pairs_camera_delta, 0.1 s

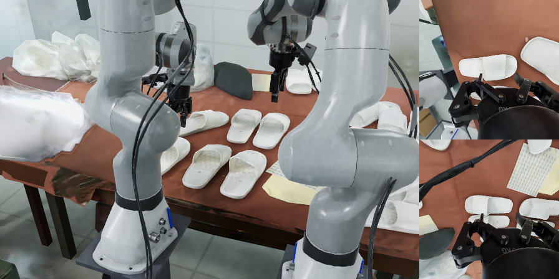R 229 -145 1423, 0 85 53, -36 49 -79, 88. L -114 -31 1392, -11 94 34, 49 -24 84, 88. Camera 792, -1 -85 -53

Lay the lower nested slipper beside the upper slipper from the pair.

R: position x=+0 y=+0 z=+0 | L: position x=+16 y=-18 z=+22 rotation rx=+0.6 ry=+2.7 rz=+1.5 grip=-1
